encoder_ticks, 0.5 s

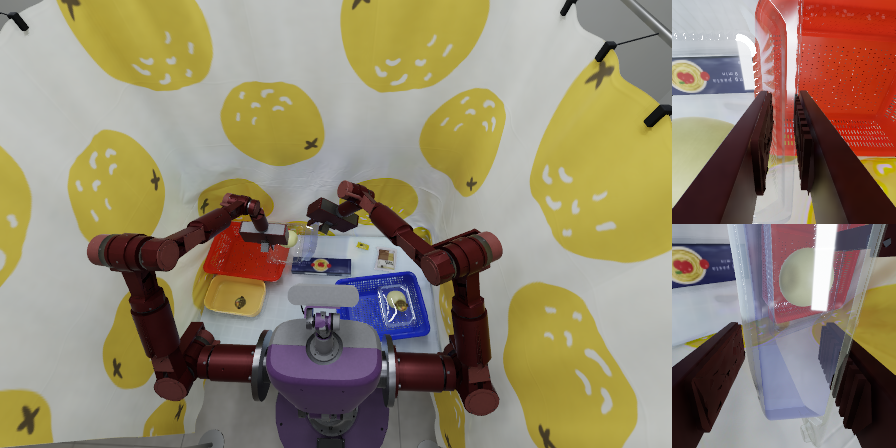R joints 68 104 112 72 -145 -47 9, 492 74 350, 15 60 -79, 2 80 60, 41. L joints 106 -89 -98 -94 11 -49 -10, 445 253 260, 8 4 -100, 3 100 4, 11. Camera -116 -42 1310, 54 3 -84, 4 -100 -1
2818,3231,3325,2867,396,1516,2153,41,3256,1040,936,976,2172,1495,1931,11

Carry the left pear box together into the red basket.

2778,3231,3356,2866,393,1573,2150,36,3275,1062,961,969,2188,1522,1958,5
